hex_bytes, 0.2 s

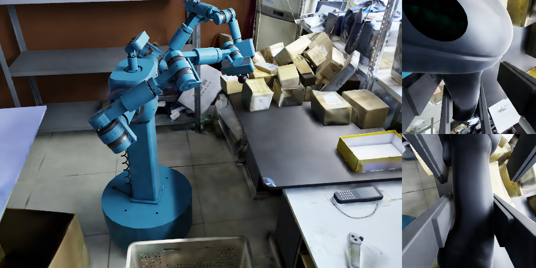R 221 793 1690, 34 74 58, 94 -26 -22, 35. L 234 780 1728, 29 93 -22, 91 -34 -23, 63. Camera 992, 0 56 83, 100 0 0

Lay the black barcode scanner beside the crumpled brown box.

7F88197ED80880B809FFF7FF7F280D805818800B22
